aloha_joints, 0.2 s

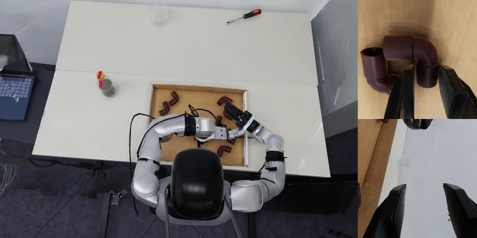R joints -20 -42 3 22 -71 -55 -25, 330 -128 119, 61 79 -1, -11 10 99, 37. L joints -90 8 -82 14 -74 80 -6, 223 -39 18, 0 -4 -100, -100 -9 0, 22. Camera -24 53 1003, 32 0 -95, 5 -100 2
[-1.573, 0.132, -1.433, 0.239, -1.287, 1.402, -0.110, 0.27, -0.348, -0.736, 0.056, 0.389, -1.231, -0.968, -0.432, 0.46]

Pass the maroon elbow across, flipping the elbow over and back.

[-1.587, 0.153, -1.423, 0.232, -1.300, 1.407, -0.121, 0.12, -0.348, -0.736, 0.056, 0.389, -1.231, -0.968, -0.432, 0.47]
